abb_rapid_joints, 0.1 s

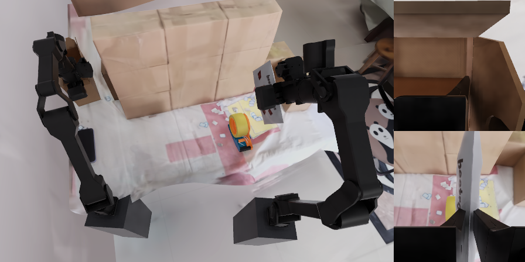R joints 13 76 100 -74 -5 -6, 298 -227 349, 61 22 -76, 35 -94 1, 4. L joints 23 130 128 -76 -1 85, 443 505 136, 17 9 -98, -86 -47 -19, 2. Camera -140 -7 845, 50 1 -87, 6 -100 2
T_ROB_R: MoveAbsJ [12.6,75.9,99.9,-73.9,-4.8,-6.2], vmax, fine, tool0;
T_ROB_R: g_MoveTo 4.0;
T_ROB_L: MoveAbsJ [23.2,130.3,127.6,-76.4,-0.9,84.6], vmax, fine, tool0;
T_ROB_L: g_MoveTo 2.1;

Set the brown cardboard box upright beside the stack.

T_ROB_R: g_MoveTo 0.0;
T_ROB_L: MoveAbsJ [22.3,124.4,121.9,-84.1,-0.4,81.5], vmax, fine, tool0;
T_ROB_L: g_MoveTo 0.0;
